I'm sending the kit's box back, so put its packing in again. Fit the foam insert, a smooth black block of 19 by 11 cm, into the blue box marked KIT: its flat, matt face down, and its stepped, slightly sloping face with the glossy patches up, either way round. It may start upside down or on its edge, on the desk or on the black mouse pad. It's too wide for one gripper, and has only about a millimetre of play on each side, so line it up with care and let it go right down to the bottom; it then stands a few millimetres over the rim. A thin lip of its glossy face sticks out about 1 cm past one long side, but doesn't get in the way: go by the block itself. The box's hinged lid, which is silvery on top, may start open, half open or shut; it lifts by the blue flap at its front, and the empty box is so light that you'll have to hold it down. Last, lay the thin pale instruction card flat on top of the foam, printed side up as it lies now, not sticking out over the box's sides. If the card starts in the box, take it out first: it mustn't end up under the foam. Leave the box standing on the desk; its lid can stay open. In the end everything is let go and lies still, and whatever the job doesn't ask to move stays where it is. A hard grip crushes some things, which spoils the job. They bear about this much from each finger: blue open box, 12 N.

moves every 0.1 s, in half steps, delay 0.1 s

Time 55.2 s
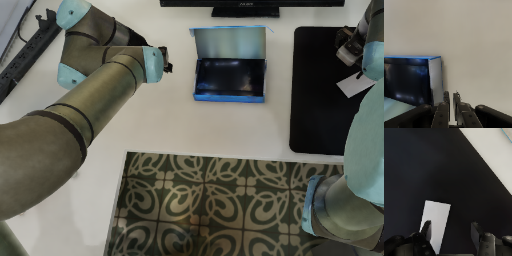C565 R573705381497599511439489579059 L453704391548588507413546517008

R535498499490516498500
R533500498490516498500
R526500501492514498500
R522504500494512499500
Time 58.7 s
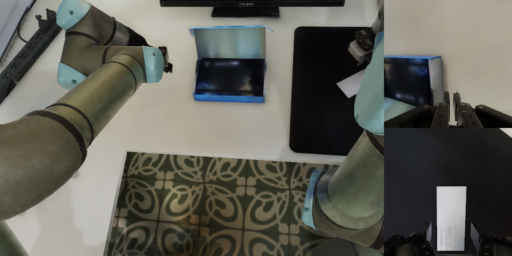C565 R585714381500600500456500590059 L453704391548588507413546517008

R498522500
R498518500
R498516500
R500516500
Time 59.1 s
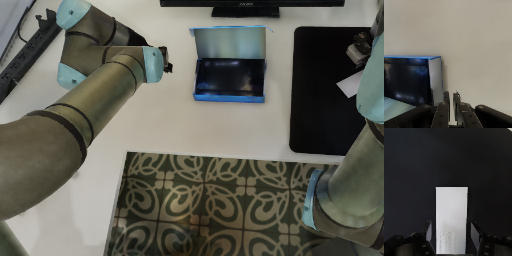C565 R585717381500600500456500590059 L453704391548588507413546517008

R500514502
R500512502
R500510500
R500510500
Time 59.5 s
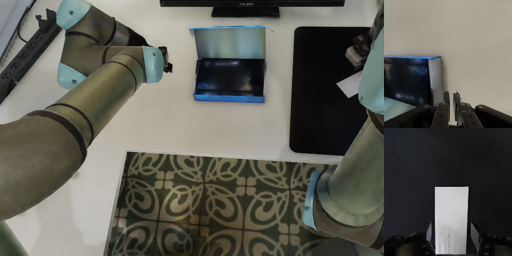C565 R585720381500600500456500590059 L453704391548588507413546517008

R500510500
R500510500
R498508500
R500506500
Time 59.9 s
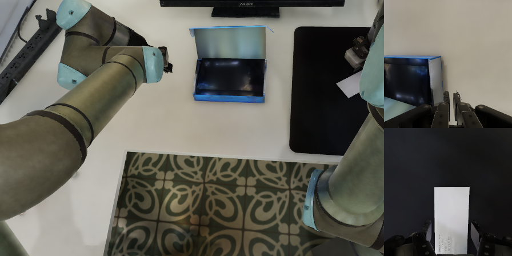C565 R585721381500600500456500590059 L453704391548588507413546517008

R500506500
R500506500
R500506500
R500506500
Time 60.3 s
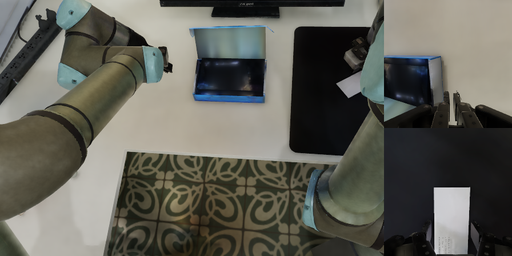C565 R584723381500600500456500590059 L453704391548588507413546517008

R500506500
R500506500
hold
R500504500
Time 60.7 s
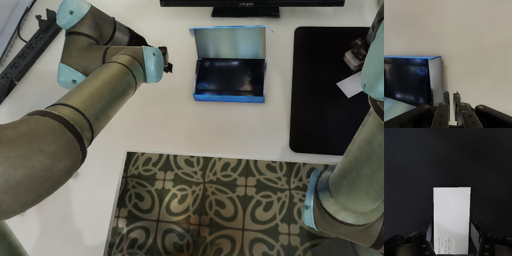C565 R584724381500600500456500590059 L453704391548588507413546517008

R500504500
R500506500
R500506500
hold
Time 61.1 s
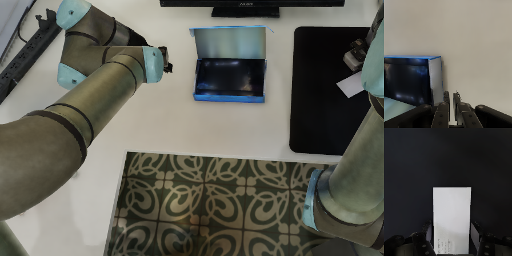C565 R584724381500600500456500590059 L453704391548588507413546517008

hold
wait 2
R500500500500500500492
R500500500500500500492
R500496500500500500493
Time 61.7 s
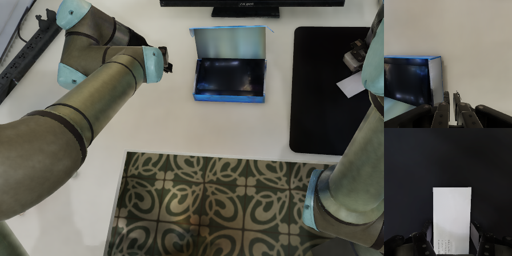C565 R584725381500600500456500590055 L453704391548588507413546517008

R500492500
R500486500
R500480502
R502472502500500498494
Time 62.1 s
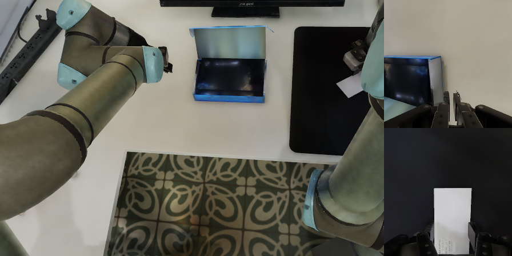C565 R584724380499600500456500590051 L453704391548588507413546517008

R502468502500500498494
R502466502500500500494
R500466502
R500464502
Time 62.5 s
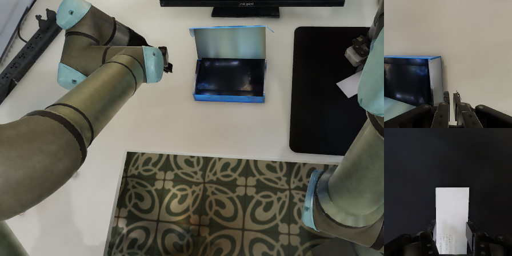C565 R584718380500600499456500590045 L453704391548588507413546517008

R502464502
R502464502
R502474502
R502486502
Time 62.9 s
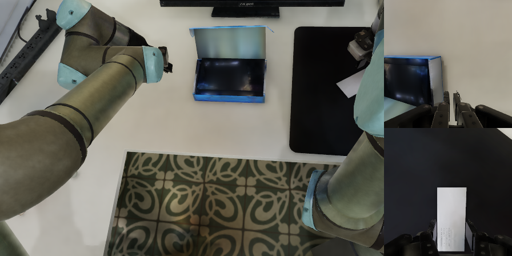C565 R584713380500600499456500590045 L453704391548588507413546517008

R500496502
R500496502
R500496502
R500498502
hold
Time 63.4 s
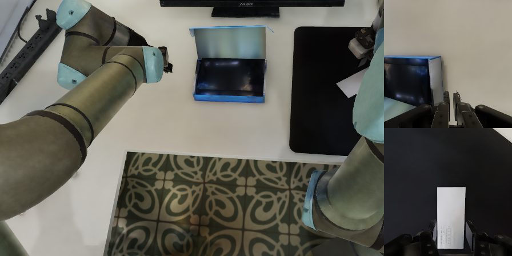C565 R584712381500600500456500590045 L453704391548588507413546517008

hold
R500510500500500500516
R500520500500500500516
R500528500500500500515
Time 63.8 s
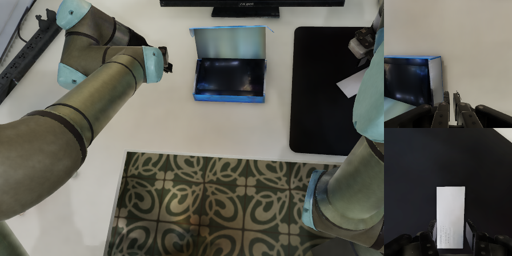C565 R585712381500600500456500590052 L453704391548588507413546517008

R500528498
R498524498
R498522498
R498518498
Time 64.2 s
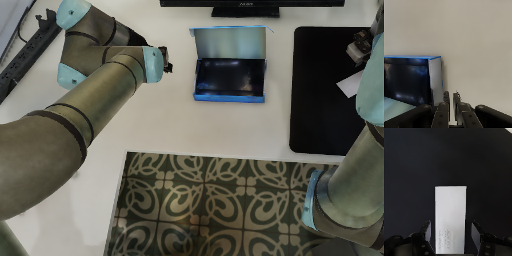C565 R585716381500600500456500590061 L453704391548588507413546517008

R498518498
R498516498
R498516498
R500514498
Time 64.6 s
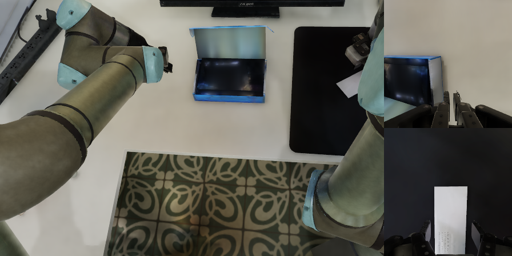C565 R585719381500600500456500590061 L453704391548588507413546517008

R498514498
R498512498
R498512498
R500510498
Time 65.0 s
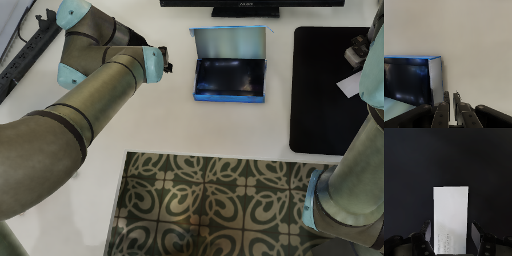C565 R585721381500600500456500590061 L453704391548588507413546517008

R500510498
R499510496
R499510496
R498508498
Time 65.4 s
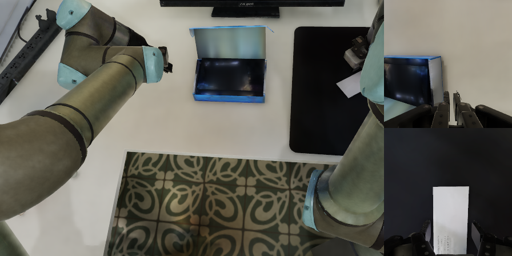C565 R584722381500600500456500590061 L453704391548588507413546517008

R500508498
R500508498
R500508498
R500506498
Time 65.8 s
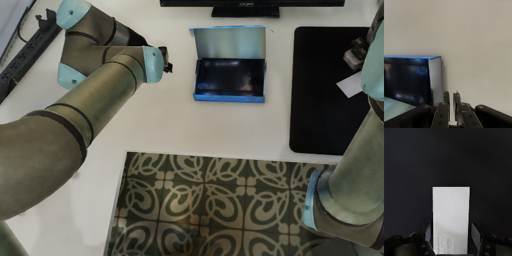C565 R584723381500600500456500590061 L453704391548588507413546517008

R498506498
R498508498
R498508498
R498508498
